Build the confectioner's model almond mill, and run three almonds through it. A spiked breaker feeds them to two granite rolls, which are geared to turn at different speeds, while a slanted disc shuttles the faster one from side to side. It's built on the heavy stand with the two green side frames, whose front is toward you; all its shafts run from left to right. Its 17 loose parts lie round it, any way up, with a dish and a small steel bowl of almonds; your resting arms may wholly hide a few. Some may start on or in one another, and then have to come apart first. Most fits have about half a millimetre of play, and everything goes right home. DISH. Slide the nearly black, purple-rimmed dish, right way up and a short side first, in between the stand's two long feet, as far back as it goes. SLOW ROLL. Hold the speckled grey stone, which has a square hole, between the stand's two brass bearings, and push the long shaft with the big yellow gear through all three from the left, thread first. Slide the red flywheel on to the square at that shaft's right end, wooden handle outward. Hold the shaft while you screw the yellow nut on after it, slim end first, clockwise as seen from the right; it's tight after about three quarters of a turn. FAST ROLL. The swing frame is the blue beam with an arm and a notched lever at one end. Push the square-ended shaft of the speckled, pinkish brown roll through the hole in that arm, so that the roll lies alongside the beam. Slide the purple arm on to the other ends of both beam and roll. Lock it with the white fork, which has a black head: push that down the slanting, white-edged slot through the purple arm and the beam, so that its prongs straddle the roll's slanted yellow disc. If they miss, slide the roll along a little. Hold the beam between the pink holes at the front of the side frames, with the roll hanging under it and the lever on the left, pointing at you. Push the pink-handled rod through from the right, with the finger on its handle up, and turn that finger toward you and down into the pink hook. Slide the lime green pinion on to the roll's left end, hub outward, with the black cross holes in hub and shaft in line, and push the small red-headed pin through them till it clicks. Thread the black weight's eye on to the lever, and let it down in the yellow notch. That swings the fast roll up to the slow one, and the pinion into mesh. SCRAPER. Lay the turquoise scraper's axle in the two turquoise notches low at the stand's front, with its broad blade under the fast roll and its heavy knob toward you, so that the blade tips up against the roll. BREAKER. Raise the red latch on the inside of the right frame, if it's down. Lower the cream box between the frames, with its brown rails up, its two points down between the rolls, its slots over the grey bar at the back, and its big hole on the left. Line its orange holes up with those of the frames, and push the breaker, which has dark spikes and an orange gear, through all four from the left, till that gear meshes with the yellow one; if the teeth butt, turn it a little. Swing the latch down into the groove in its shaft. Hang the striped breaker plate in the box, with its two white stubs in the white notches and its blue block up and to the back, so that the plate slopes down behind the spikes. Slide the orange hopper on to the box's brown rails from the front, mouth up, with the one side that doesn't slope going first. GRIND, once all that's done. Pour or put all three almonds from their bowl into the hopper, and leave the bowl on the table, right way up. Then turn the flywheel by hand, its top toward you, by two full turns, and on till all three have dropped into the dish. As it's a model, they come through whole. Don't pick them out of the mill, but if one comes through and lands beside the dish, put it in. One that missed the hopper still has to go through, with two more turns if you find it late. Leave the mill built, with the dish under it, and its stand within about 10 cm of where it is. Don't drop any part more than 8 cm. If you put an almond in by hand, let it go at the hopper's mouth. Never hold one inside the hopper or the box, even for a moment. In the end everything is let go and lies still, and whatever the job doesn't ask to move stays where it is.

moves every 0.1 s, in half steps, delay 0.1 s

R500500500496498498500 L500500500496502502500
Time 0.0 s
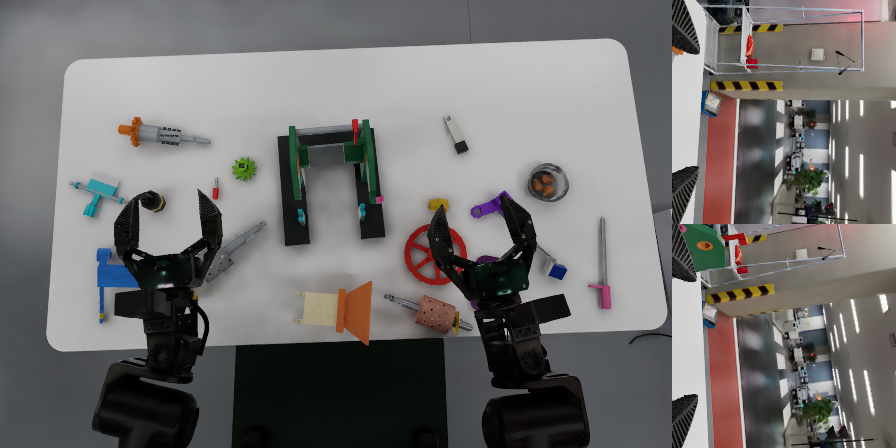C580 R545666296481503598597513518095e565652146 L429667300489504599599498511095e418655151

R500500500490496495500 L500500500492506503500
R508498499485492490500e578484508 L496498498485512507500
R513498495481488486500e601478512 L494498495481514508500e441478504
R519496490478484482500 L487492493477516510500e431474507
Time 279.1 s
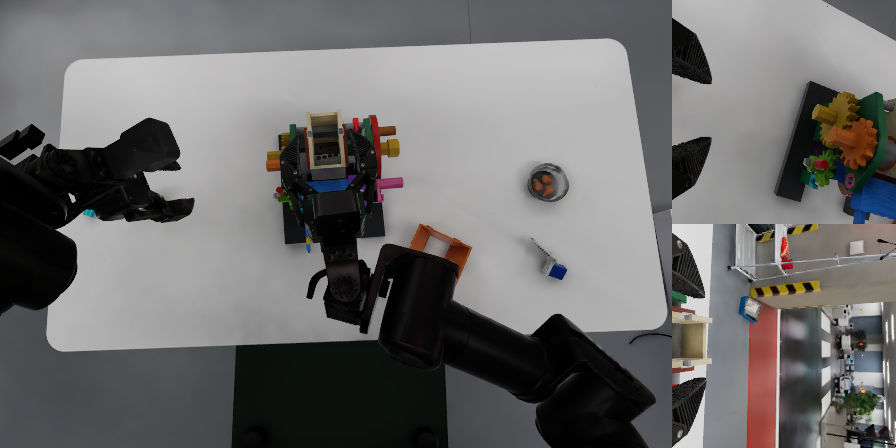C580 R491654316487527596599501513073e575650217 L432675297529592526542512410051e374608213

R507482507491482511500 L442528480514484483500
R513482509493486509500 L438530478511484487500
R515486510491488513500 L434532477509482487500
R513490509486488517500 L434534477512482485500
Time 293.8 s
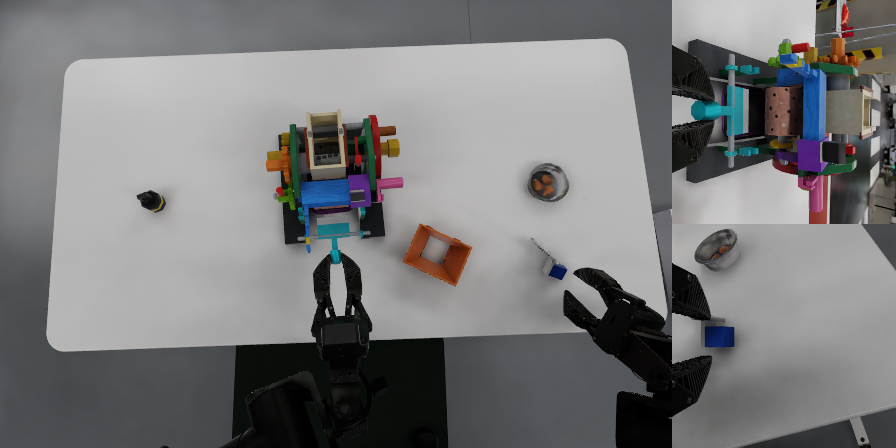C580 R600704260490585552470547417035e591638142 L494692272494546589600499508018e423662174

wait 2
R499514510 L499500514
R496530520 L497502526
R492534521 L495500534
R492530517 L495502532
R495522514 L496500524
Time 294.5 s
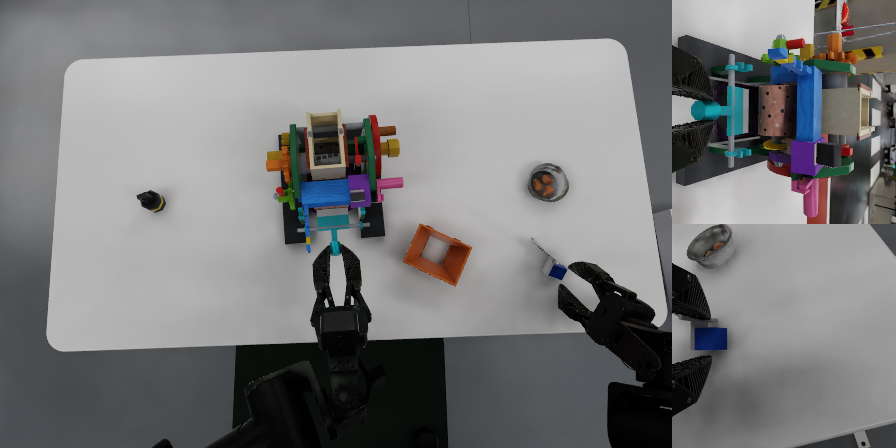C580 R600710264490585552470548417035e591640145 L494692277494546589600499507018e424662176

R497516510 L496500520
R497512506 L498502520
R498510504 L498502520
R498508504 L498502516
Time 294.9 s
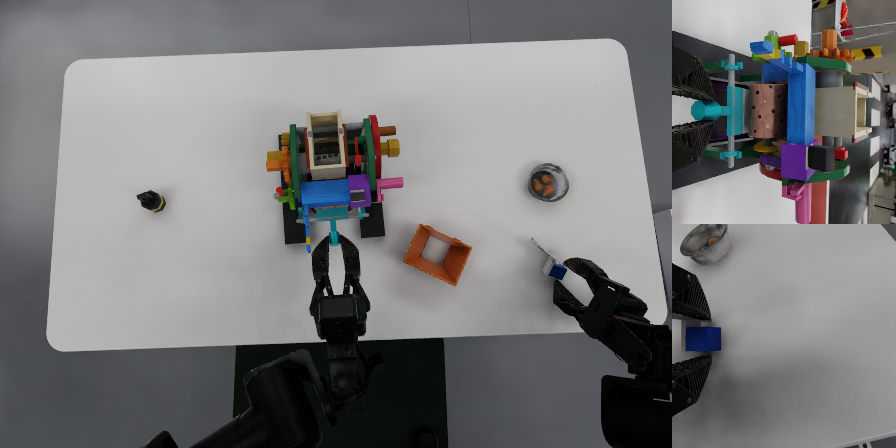C580 R600712265490585552470547417035e591641147 L494692280494546589600499508018e424663178

R498504504 L499500510
R498504502500498500476 L497502512
R498504500500498500476 L497504514
R498504498498500500481 L497502512
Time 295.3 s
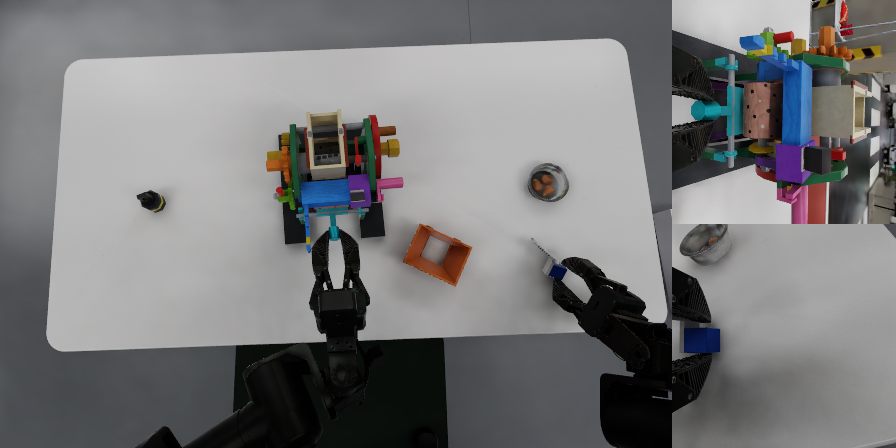C580 R600713266490584553470548417024e591641148 L493692283494546589600499508018e425663179

R498502498498500500488 L499502506
R498502500500500500488
R498502500500500500488
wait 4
R498480502 L500506500
R498458504500498502490 L500512500
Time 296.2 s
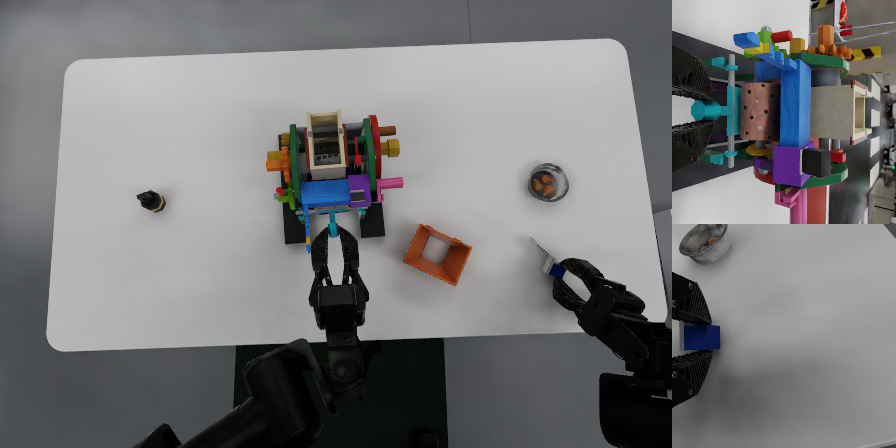C580 R599712265490585551470546417024e592641148 L493693283494546589600499508018e425663180

R497452514511488511490 L500516500
R500460516516480518490 L502516498
R507466513515476514490 L502516498504502500490
R504464517517472508490 L500520498508502503490
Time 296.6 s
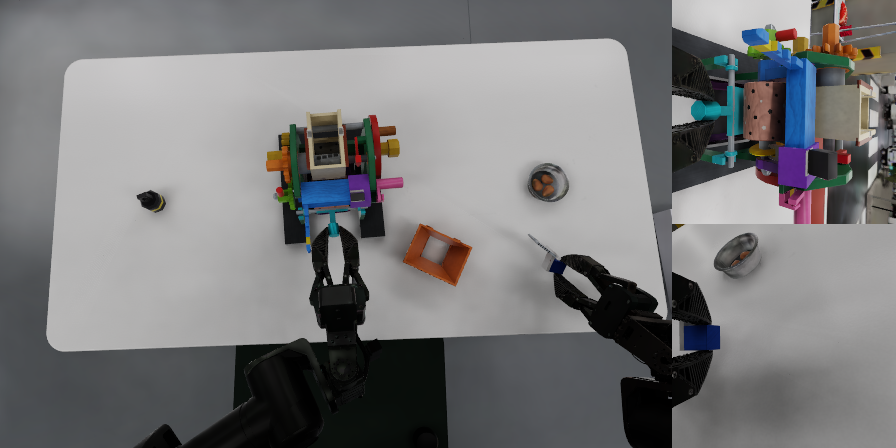C580 R595703268471577556478552417024e597638149 L493694284493543590600498508018e425663179

R496462520520468502490 L500520498514502503490
R494460522518468498490 L500518498518502504490e490498503
R485456527519468496490 L500518496518502504490e491498505
R481454528521468494490 L500516498518502504490
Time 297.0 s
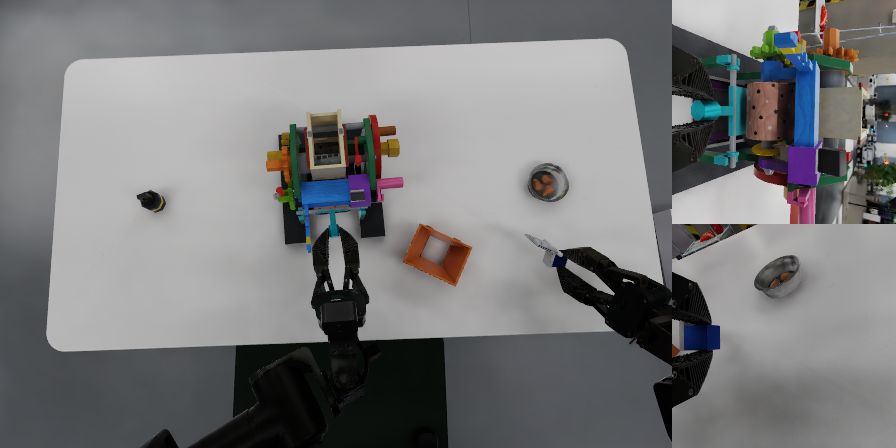C580 R593697271459571557496561421024e603634154 L494696284493532594600498508018e425663179

R475454530521468492490 L498516498520502504490
R473456529521470490490 L498516498520502504490
R467452531523470490490 L500516500518500504490
R463452530523470490490 L500514500518500502490
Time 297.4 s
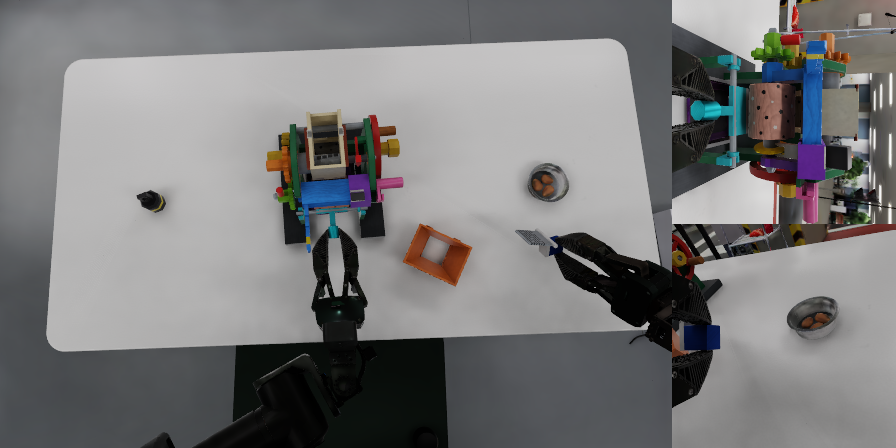C580 R586689276450566557517572432024e609632161 L493698284493517598600499507018e426663179

R461452532523470488490 L500510500516500502490
R459450532523470488490 L500508500514500503490
R455450532525470488490 L502504500508500501490e502500518
R454450534525470486490 Le494498518
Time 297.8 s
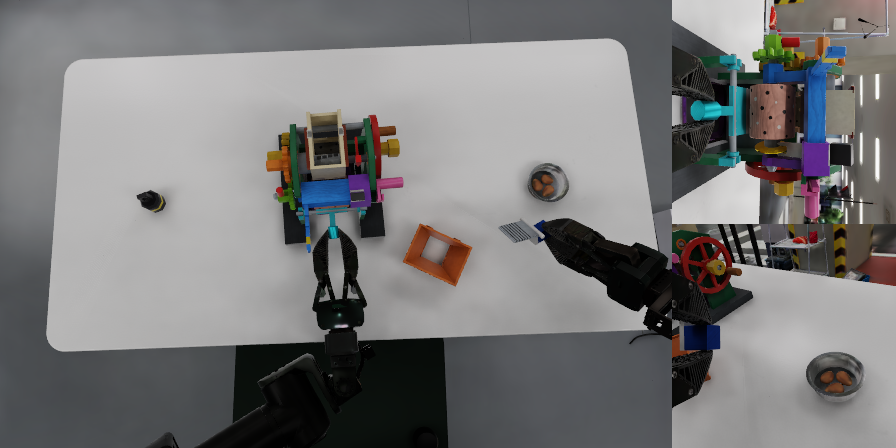C580 R578680281443561555537579451024e612631168 L493700284492508599600499508018e429663181

R450450533525472486490
R447446533525472488490
R443448531525472488490
R445448533527472487490
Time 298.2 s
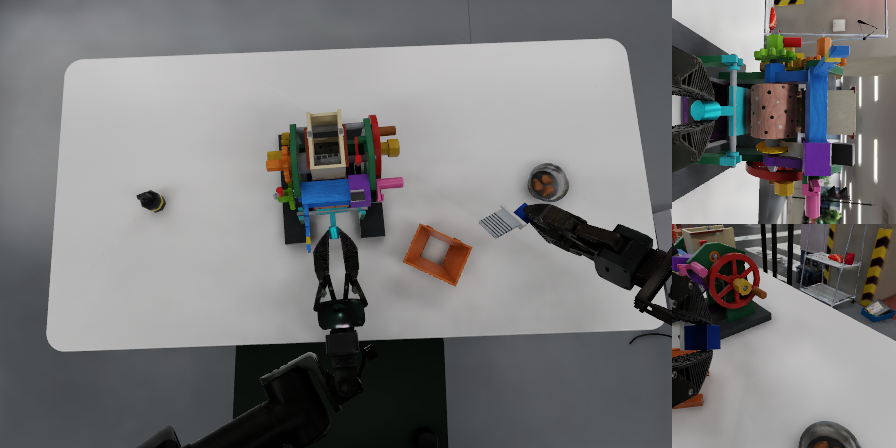C580 R567673287439558553553580473024e613631176 L493699284492508599600499508018e429663182

R443448533527472489490
R441450532527472489490
R464466521517484494490 Le491498511
R462464518517484494490 Le491498513
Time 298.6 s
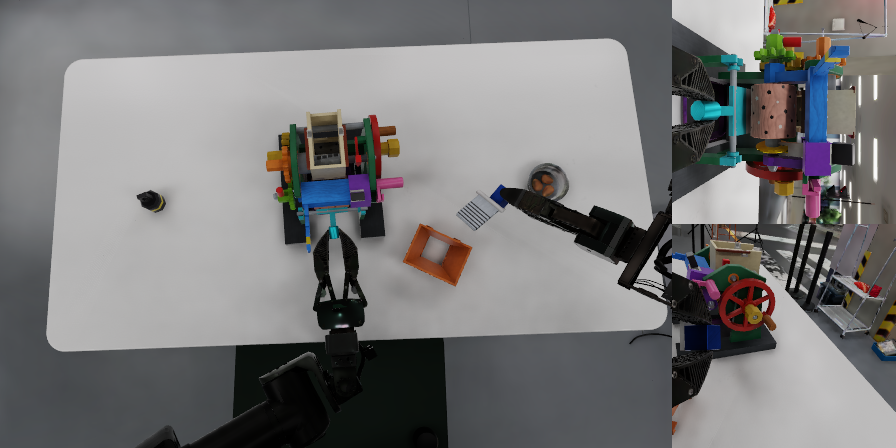C580 R557665293434555551563578497024e613631186 L493699284493508599600499507018e428663183

R451462523523476488490
R462464518519482494490
R462464520519484494490
R449464523523478490490
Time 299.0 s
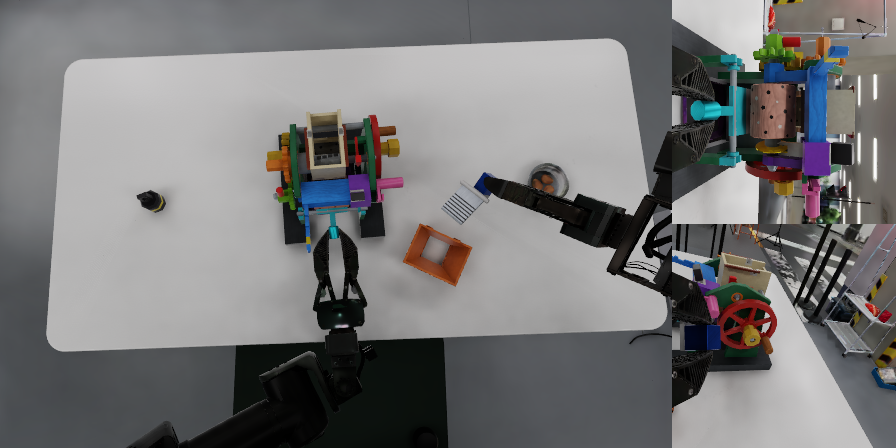C580 R550661296432554550567573513024e613631191 L493699284493508599600499507018e428663184

R458466516517484496490
R460468518519484496490
R447466523525478490490
R433454526529474491490
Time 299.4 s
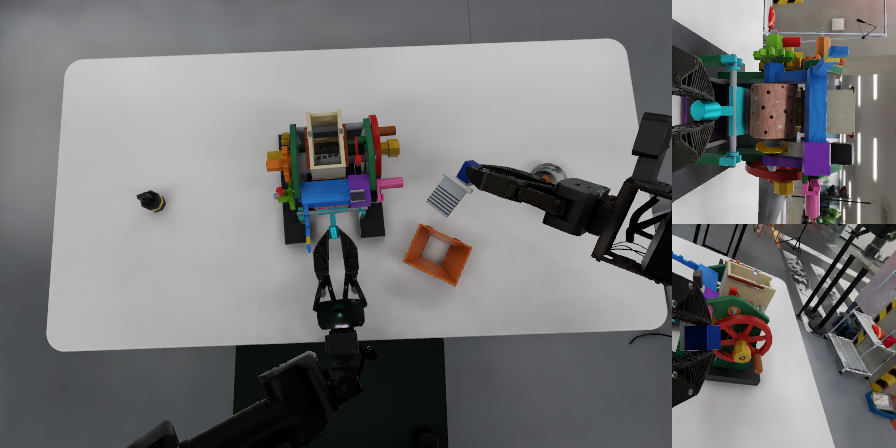C580 R539655301428551547568563536024e610632200 L493699284493508599600499507018e428663184

R435454526529474491490
R435460524529474491490e491488547
R435460524529474491490e492486545
R438464522529474489490
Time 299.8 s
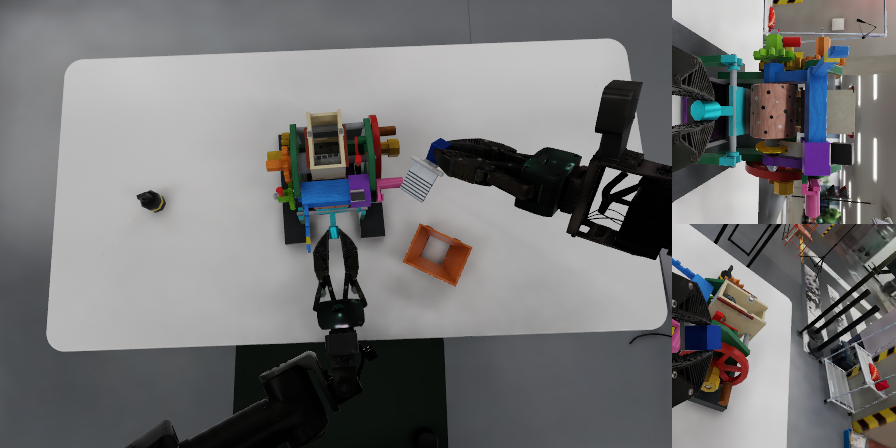C580 R527649306424548543564548560024e607631209 L493699284493508599600499507018e428663184

R438464522531474491490
R438466520529474493490
R440470518529474493490
R442472518531474493490
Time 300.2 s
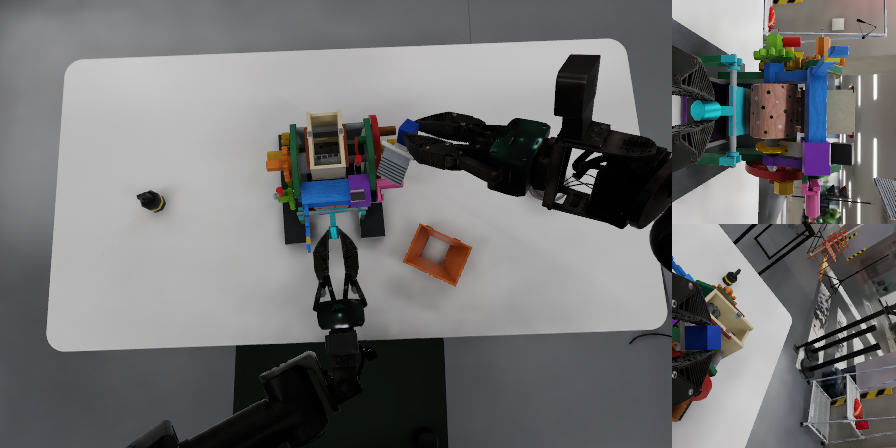C580 R517644311420544540556532577024e605629216 L493699284493508599600499507018e428663184

R442476516529474493490
R444478517529474495490 Le493498507
R448478517529474495490 Le493498509
R452484515528474497490
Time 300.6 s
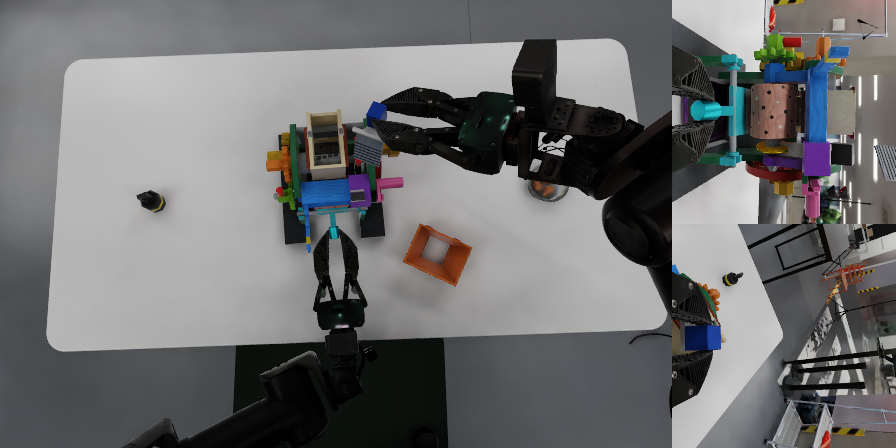C580 R505640315414540532539508592024e601627223 L493699284493508599600499507018e428663185

R454486516528474499490
R458492514526472499490
R461492512526472501490
R465494513524472504490
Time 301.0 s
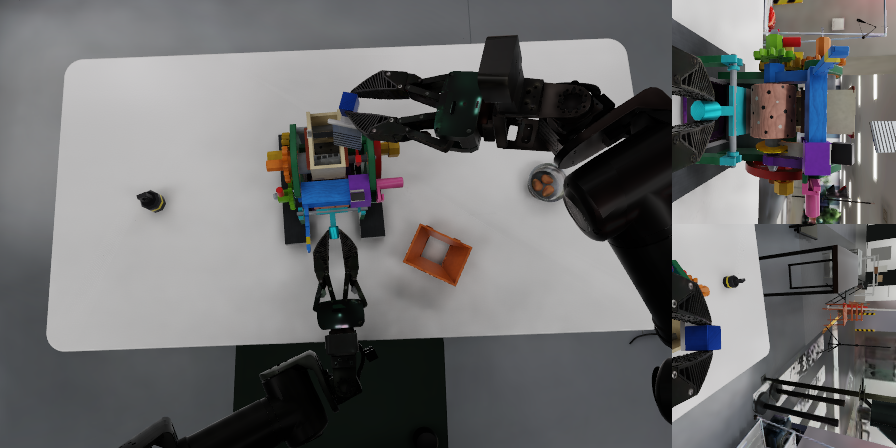C580 R496639317409535521519489598024e596627229 L493699284493508599600499507018e427663185

R469498511520470506490
R485500511510482503490
R489500511505482507490
R485498507507474511490
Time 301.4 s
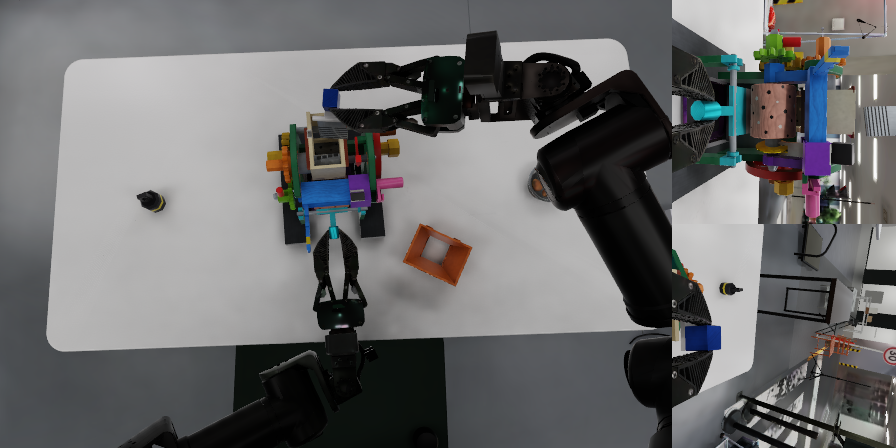C580 R493639318405531509504482598024e590628233 L493699284493508599600499507018e427663185

R487502509503484506490
R495504510502494502490
R497502506502496502490
R494506503500496504490
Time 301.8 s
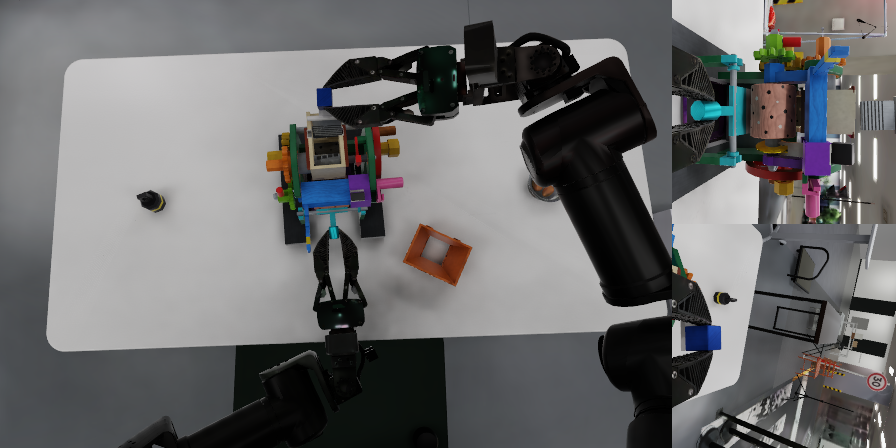C580 R491642319404528502496480598024e584628237 L493699284493508599600499507018e427663185

R494508503500496504490
R496508504500496502490
R498502504
R500494502
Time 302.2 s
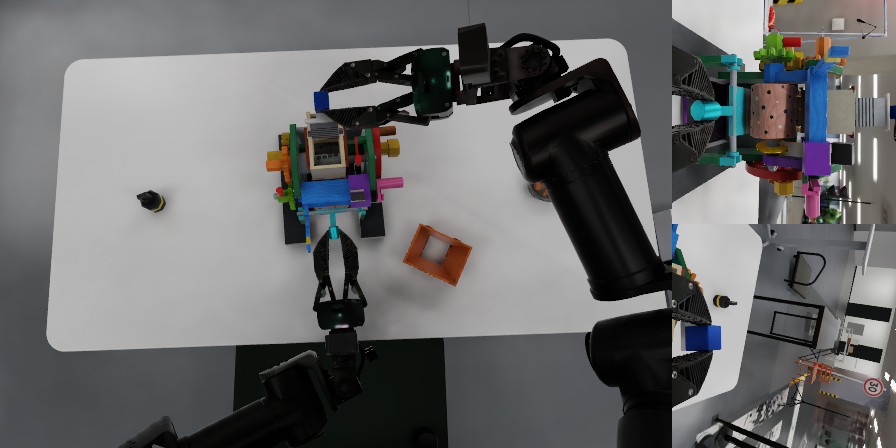C580 R490644320404527499494481598024e581628238 L493699284493508599600499507018e427663185

R500492500
R500494500
R500494500
R500494500
R500494500
R502494502
R500496502
hold
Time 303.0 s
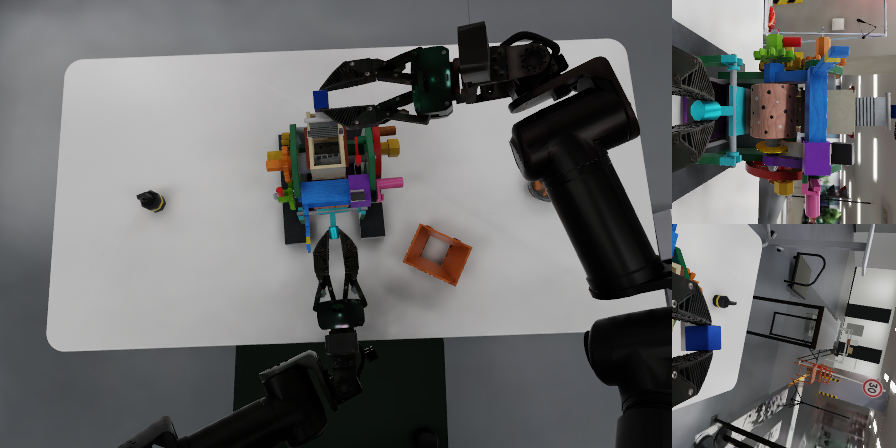C580 R490643320404527499494480598024e581628239 L493699284493508599600499507018e427663185

hold
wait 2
R502504500498498502490 L500500500500500500520
R504510500496496504490 L500500500500500500520
R504514500 L498500500498500500516
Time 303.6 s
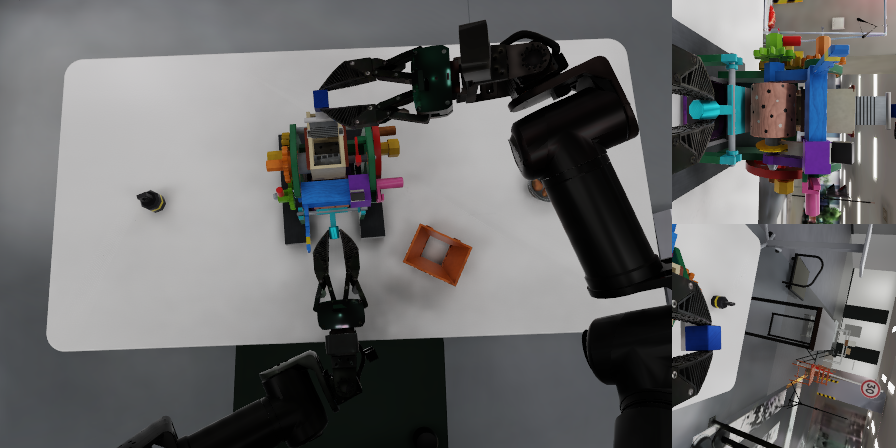C580 R490644320403525497492482598024e580628239 L494699284493508599600499507030e427663185

R502516500 L496500500498500500507
R500510500 L496502500
R500508498 L496504500
R500506496 L498502500
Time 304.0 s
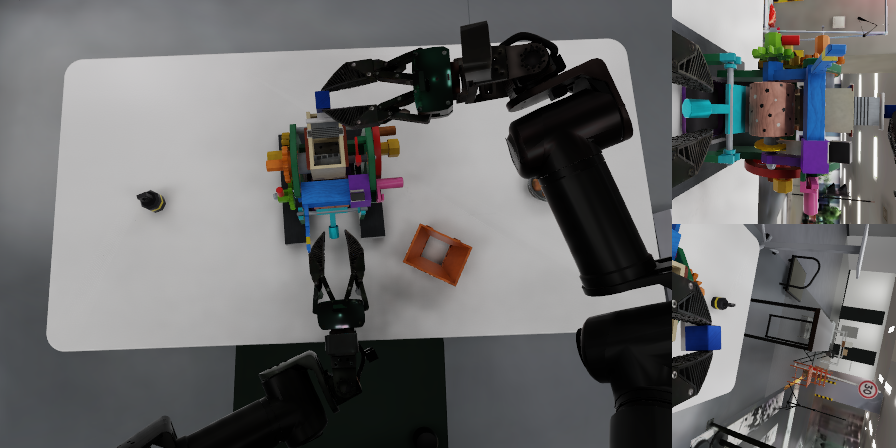C580 R490645320403524497493482598024e579628240 L494699284494508599600499507036e427663185

R500506496
R500506498 L499500490
R500506498 L500498480
R500504498 L504498462
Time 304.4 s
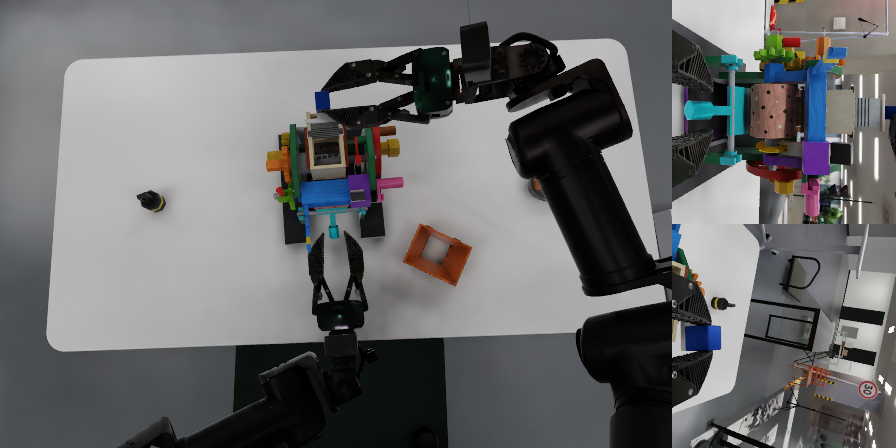C580 R490646320403525497493482598024e579628239 L493699281493508599600499507036e426663183

L507496450
L502498438498498500534
L497498431496494500534
L471502451494492499525e489496445
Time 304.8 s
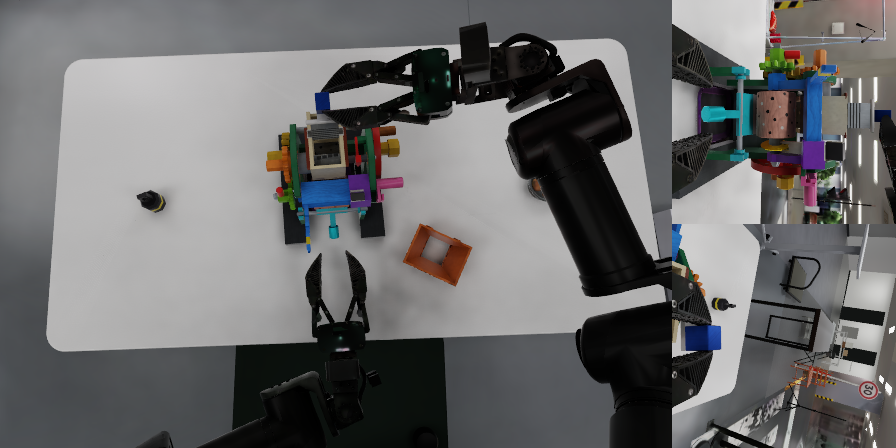C580 R490646320403525497492482598024e579628239 L492698270490509599599499510064e424662177

L444506476494492499510e475492447
L427508491494488499500
L430506501496492500500
L431504509496494498500
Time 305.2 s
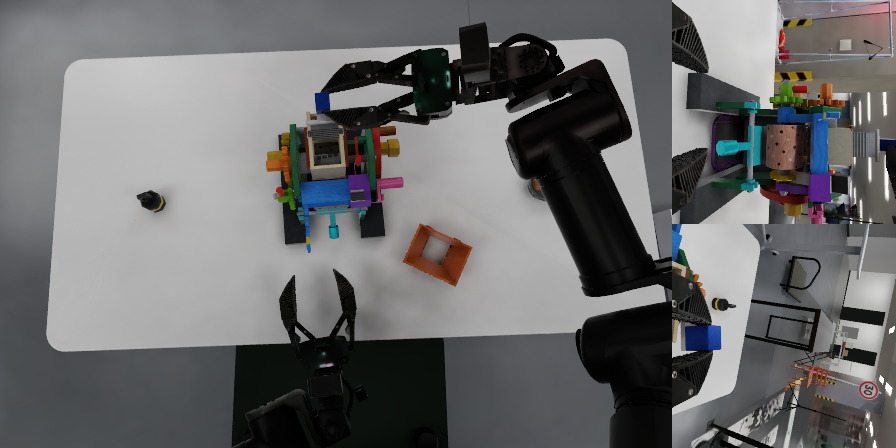C580 R490646320403525497492482598024e579629239 L481700268485513598599499515070e419661171

L426504513496494500500e468486475
L430502513498494500500e473486471
L425506511498492500500
L426504515498494500500
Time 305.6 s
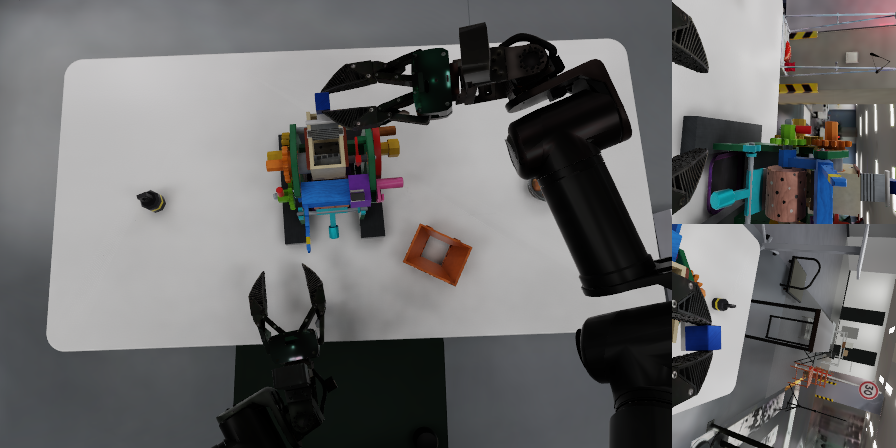C580 R490646320403525497492482598024e579629239 L466701270481515597598499520070e412658168

L430502517498494500500
L430502517498494498500
L430504517498496498500
L430504519498496500500
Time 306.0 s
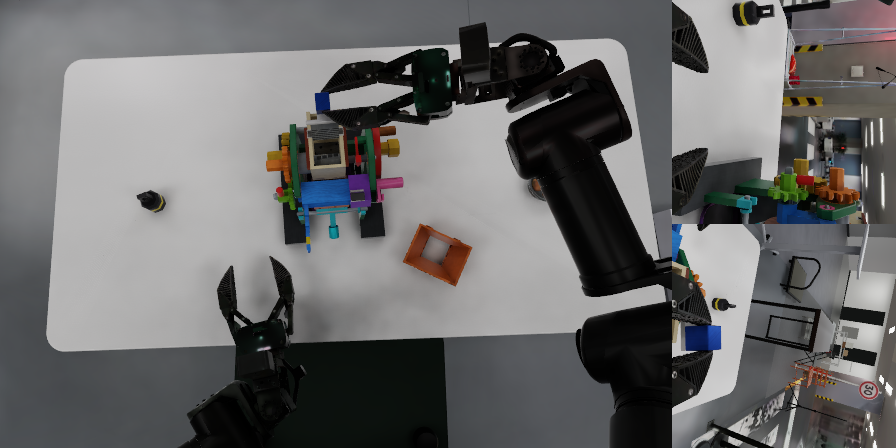C580 R490646320403525497492482598024e579628239 L452703274477518596597499523070e405654168

L430502519498494500500e474484495
L432502519e477484494
L430504519498494500500
L426506519498494502500
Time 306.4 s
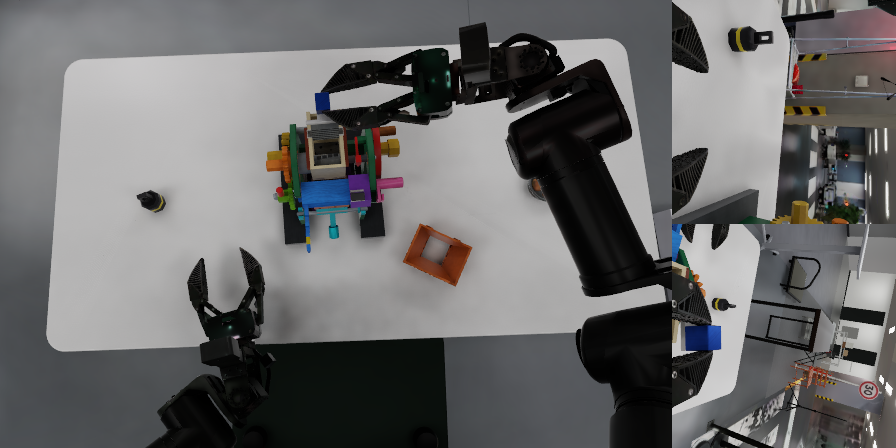C580 R490646320403525497492482598024e579628239 L436704278474520594596499527070e398651168

L430504521498494502500
L430508521498494502500
L431506525498494500500
L431506525498494500500
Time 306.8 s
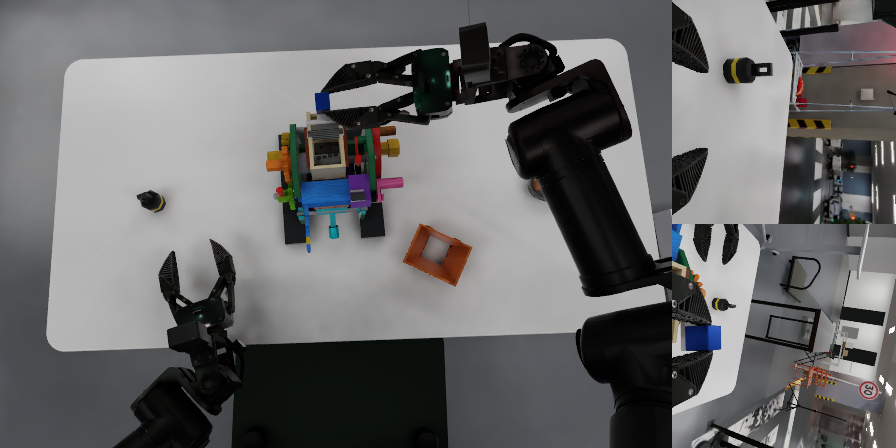C580 R490646320403525497492482598024e579628239 L422706282470522593595499531070e394648169

L460498518
L466500519498496500500
L465504525498494500500
L463502527500494502500e501502506
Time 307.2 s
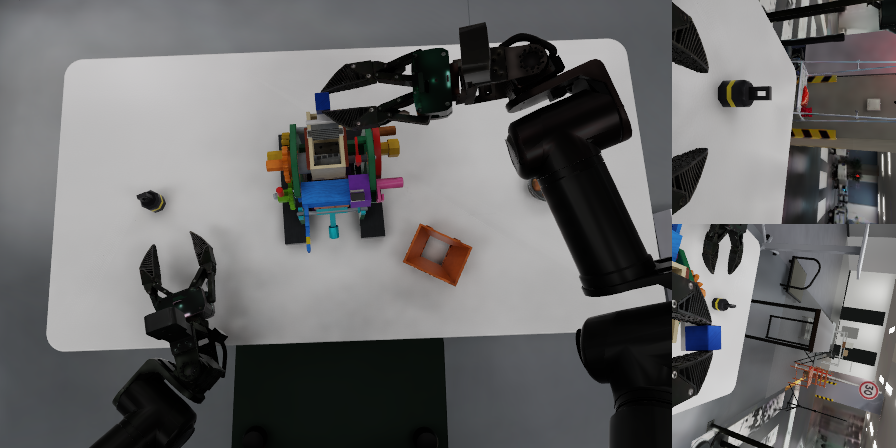C580 R490646320403525497492482598024e579628239 L414707286467523591594500534070e392647171

L472504521
L481504514498496498500
L488504515
L492502517
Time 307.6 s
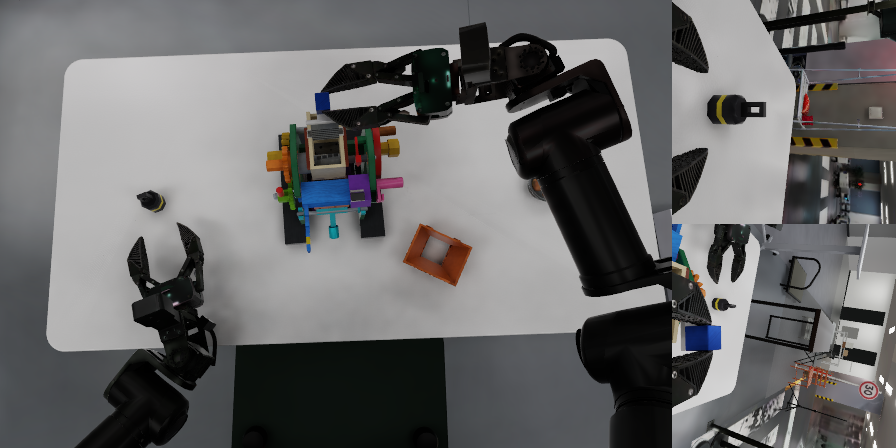C580 R490646320403525497492482598024e579628239 L410708289465524590593500536070e392647172

L492502515498498500500
L495504514
L496500516500498500500
L496502516
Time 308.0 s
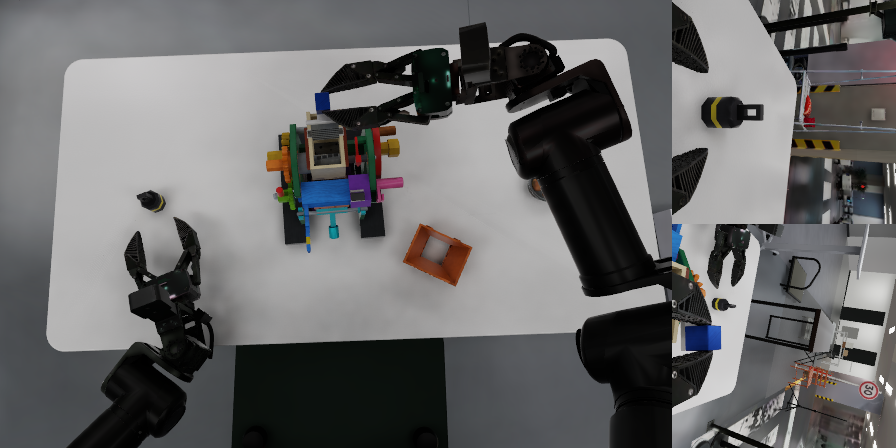C580 R490646320403525497492482598024e579628239 L408709292464525590593501537070e392647174

L499502512500498498500
L501502506
L504500502
hold
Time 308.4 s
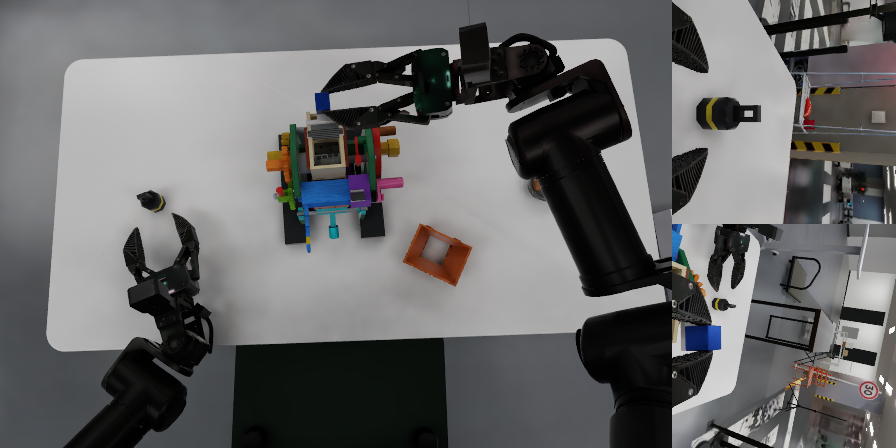C580 R491646320403525497492482598024e579629239 L408709293464526590593500538070e393648175

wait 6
R500518500 L494504516
R500532500 L489508525500502500500
R498528498 L488506521
R498520498 L490506517
R498516500 L492506517
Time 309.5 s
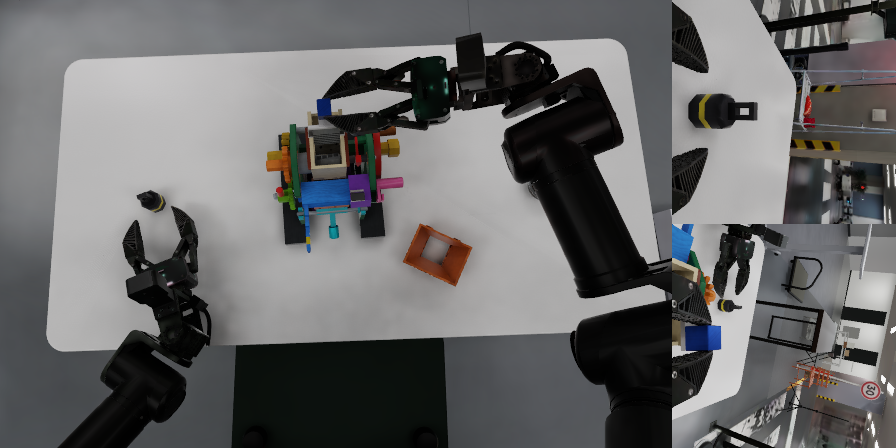C580 R491651320403525497492482598024e578630239 L407710297464526590593500537070e394649177

R496518500 L490506517
R496516500 L490506515
R498512500 L493504511
R498512500 L493504511
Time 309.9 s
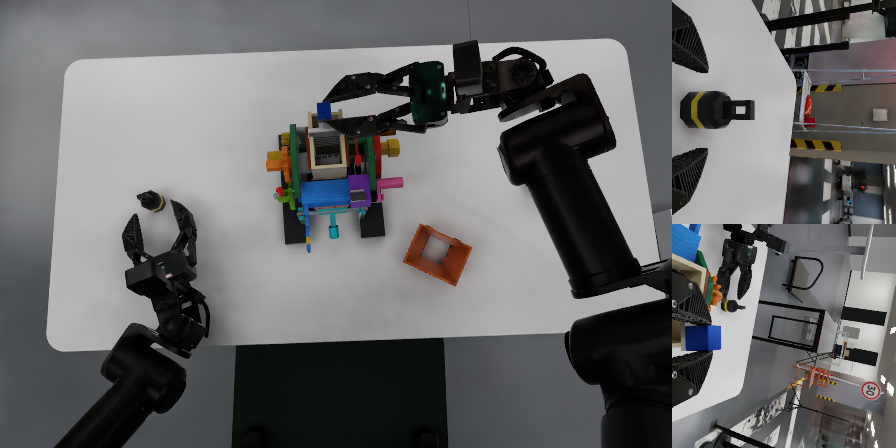C580 R491654320403525497492482598024e576630239 L405711300464525590593500537070e395650179

R498512500 L493504513
R496512500 L493504511
R496506500 L495502506500500500460
L496504500500502500460
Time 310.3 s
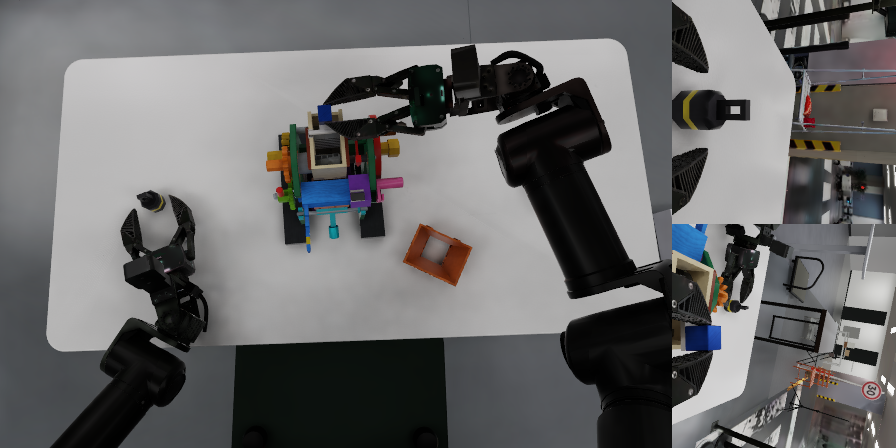C580 R491656320403525497493482598024e575631239 L405711302465525590593500536054e395650180

L496502500500500500461
L494502497500500502479
L496502498500500502489
L498502498500500500489
